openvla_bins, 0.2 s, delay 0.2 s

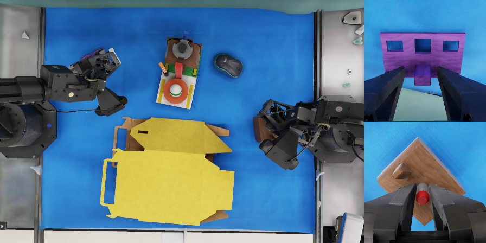R 258 16 653, -10 15 98, -82 -57 1, 12. L -266 -183 683, -26 -52 82, -89 45 0, 32. Camera 722, 0 -2 -100

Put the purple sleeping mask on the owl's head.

111 123 120 128 136 154 0 130 129 125 128 133 126 128
